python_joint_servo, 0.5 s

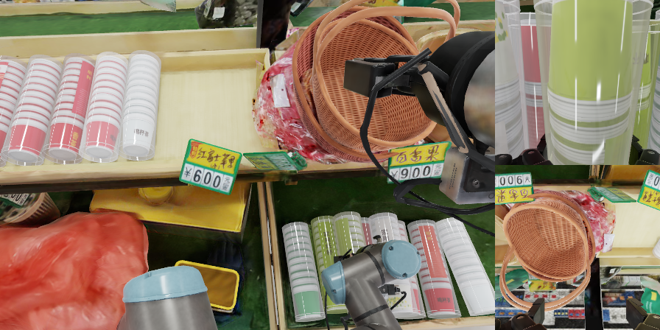R joints 92 -110 63 -101 -92 1, 395 -165 807, 85 0 -53, 0 100 0, 87. L joints 17 -57 85 -125 -73 -69, 410 -307 107, 32 -1 -95, 5 100 0, 79. Camera 94 21 1046, 59 -3 -81, -6 -100 0
right.servo_j([1.612, -1.920, 1.097, -1.759, -1.608, 0.024])
right.gripper.move(0.087)
left.servo_j([0.298, -0.994, 1.490, -2.180, -1.266, -1.198])
left.gripper.move(0.079)

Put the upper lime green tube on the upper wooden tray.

right.gripper.move(0.088)
left.servo_j([0.286, -1.221, 1.547, -2.029, -1.270, -1.221])
left.gripper.move(0.037)
